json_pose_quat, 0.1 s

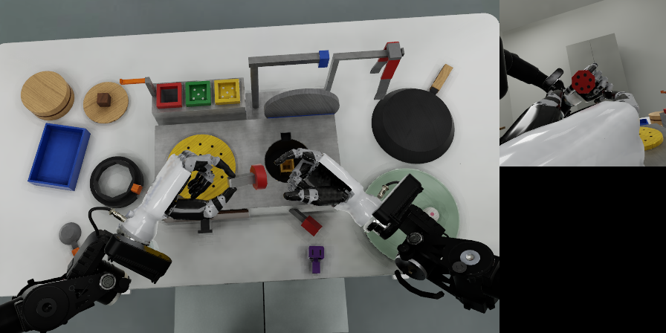R 346 -45 178, -7 89 46, 96 18 -19, 50, tips -1 116 195, 2 182 210, -15 120 159, -37 126 154, -58 132 150. L 335 31 210, 2 -100 -3, 88 0 48, 14, tips 6 111 200, 7 160 212, 18 115 159, 40 119 155, 62 123 151. Camera 150 -4 866, 30 1 -95, -5 -100 -3
{"right": {"position": [0.346, -0.045, 0.178], "rotation": [0.687, -0.393, -0.343, -0.506], "gripper": 0.050, "thumb": [-0.001, 0.116, 0.195], "index": [0.002, 0.182, 0.210], "middle": [-0.015, 0.120, 0.159], "ring": [-0.037, 0.126, 0.154], "little": [-0.058, 0.132, 0.150]}, "left": {"position": [0.335, 0.031, 0.210], "rotation": [0.603, 0.612, 0.372, -0.350], "gripper": 0.014, "thumb": [0.006, 0.111, 0.200], "index": [0.007, 0.160, 0.212], "middle": [0.018, 0.115, 0.159], "ring": [0.040, 0.119, 0.155], "little": [0.062, 0.123, 0.151]}}

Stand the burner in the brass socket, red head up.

{"right": {"position": [0.346, -0.045, 0.177], "rotation": [0.690, -0.394, -0.339, -0.504], "gripper": 0.056}, "left": {"position": [0.334, 0.031, 0.207], "rotation": [0.602, 0.608, 0.377, -0.354], "gripper": 0.000, "thumb": [0.006, 0.110, 0.200]}}
